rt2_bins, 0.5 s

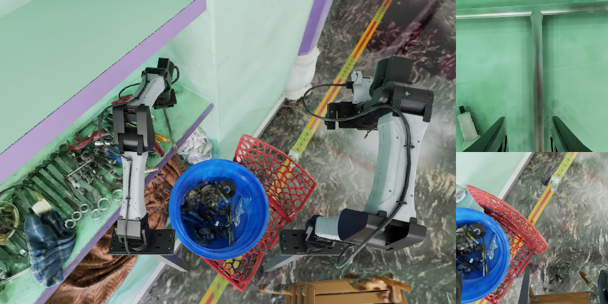R 273 -325 306, 47 0 -88, -1 -100 -1, 98. L 545 278 32, 26 25 -93, 32 -93 -16, 33. Camera -146 6 868, 49 -1 -87, 0 -100 1

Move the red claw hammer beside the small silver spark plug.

0 128 128 128 128 128 128 0 119 171 138 118 128 153 151
